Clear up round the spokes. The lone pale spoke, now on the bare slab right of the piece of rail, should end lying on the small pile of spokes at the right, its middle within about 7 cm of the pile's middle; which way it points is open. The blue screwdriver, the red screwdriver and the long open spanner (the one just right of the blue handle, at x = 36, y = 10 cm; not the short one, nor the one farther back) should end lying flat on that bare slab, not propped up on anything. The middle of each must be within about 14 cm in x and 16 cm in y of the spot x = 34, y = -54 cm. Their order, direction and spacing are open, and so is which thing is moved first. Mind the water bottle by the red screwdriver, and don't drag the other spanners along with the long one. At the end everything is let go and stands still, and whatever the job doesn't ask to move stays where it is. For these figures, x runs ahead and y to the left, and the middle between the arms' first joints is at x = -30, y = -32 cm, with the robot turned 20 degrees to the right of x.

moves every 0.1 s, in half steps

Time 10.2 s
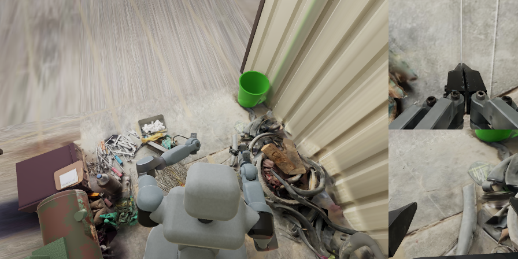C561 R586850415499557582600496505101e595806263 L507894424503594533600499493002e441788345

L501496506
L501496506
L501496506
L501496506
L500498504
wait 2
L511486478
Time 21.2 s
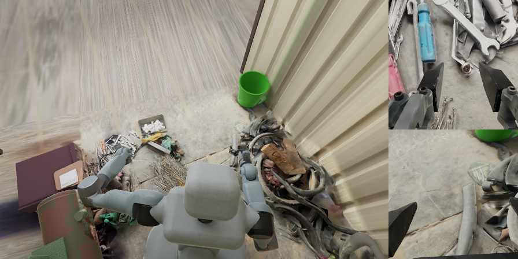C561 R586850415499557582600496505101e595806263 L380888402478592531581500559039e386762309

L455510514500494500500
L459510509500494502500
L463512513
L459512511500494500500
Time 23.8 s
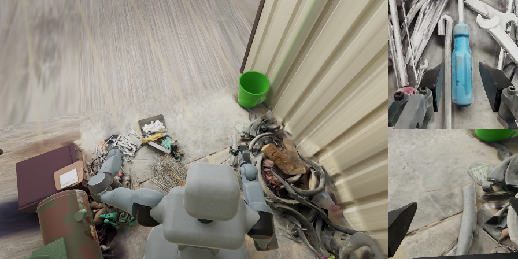C561 R586850415499557582600496505101e595806263 L363901403475592529575500566039e393771315

L498514500
L498514500
L498512500
L496508500
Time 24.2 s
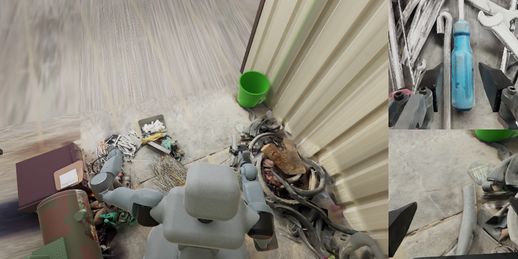C561 R586850415499557582600496505101e595806263 L363904404474592529575500566039e395773316

L498508500
L500504500500500500461
L500502502500500500461
L498500502500500500473
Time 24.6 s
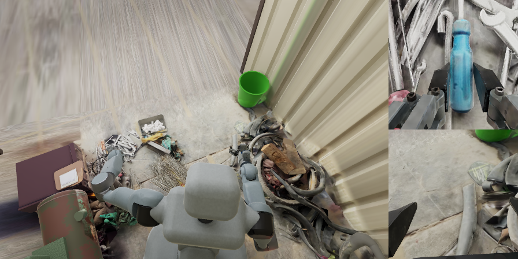C561 R586850415499557582600496505101e595806263 L363905404474592529575500566025e396773316

L500500500500500500476
L500500500500500500476
L500500500500500500476
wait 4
L500490500493500495490
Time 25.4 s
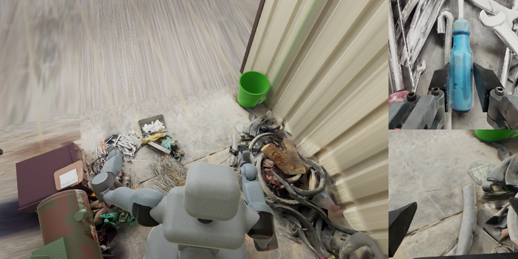C561 R586850415499557582600496505101e595806263 L363904403475593528575500566025e396773317

L500482500486500488490
L498478500489498489490
L498482498491498493490
L512490482496500497490
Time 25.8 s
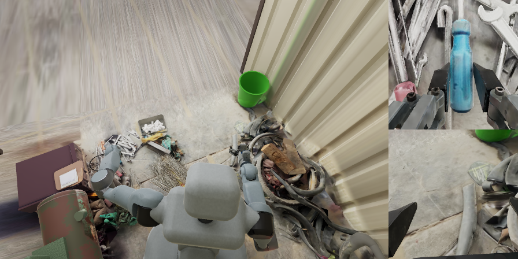C561 R586850415499557582600496505101e595806263 L364901402482596520575500566025e395771318

L521490475
L541466473502500504490
L557434485507502505490
L572412511513506506490
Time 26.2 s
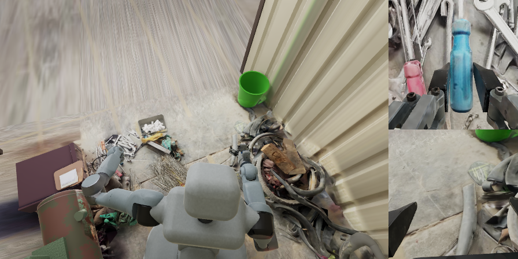C561 R586850415499557582600496505101e595806263 L368894398478595522574501568025e389765311

L584410524513508506490
L592440525508512503490
L585466522504514501490
L577480517502514502490
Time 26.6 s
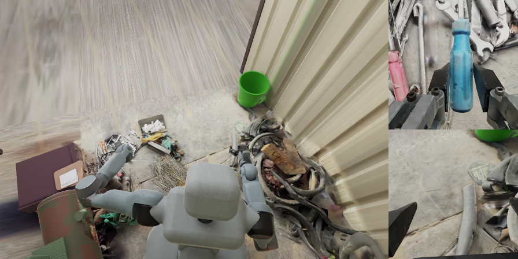C561 R586850415499557582600496505101e595806263 L384881403476592530579501562025e385759308

L550486514502508500490
L550492514502508500490
L560496513502512502490
L581498516502516498490
